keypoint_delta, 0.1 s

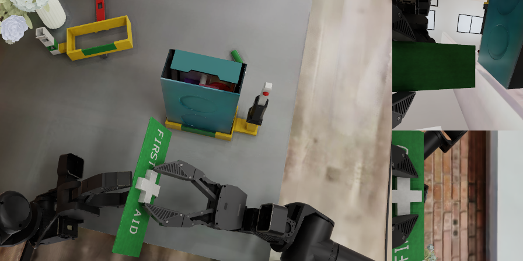R -79 686 120, -92 -34 21, 23 0 97, 60. L -95 700 126, 91 -39 15, -41 -91 9, 80. Camera 901, 0 95 31, 100 0 0

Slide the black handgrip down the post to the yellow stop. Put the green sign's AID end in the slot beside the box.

R500500500503500513497500487 L500500500504509499496491501
